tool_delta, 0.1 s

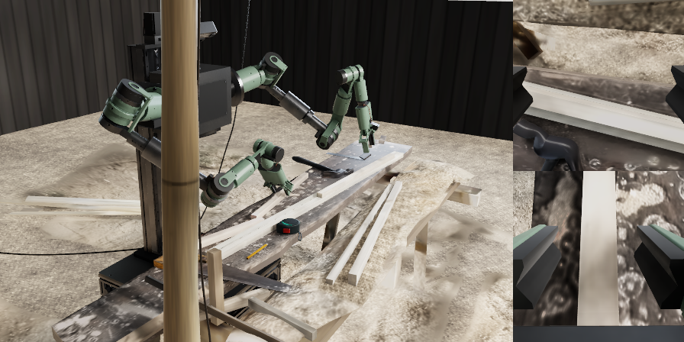R 103 822 2009, 28 77 58, 90 1 -45, 49. L 477 669 2104, 21 98 -2, -44 8 -89, 75. Camera 845, 0 34 94, 100 0 0

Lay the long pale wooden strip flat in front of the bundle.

R495499506500501501499 L500500500
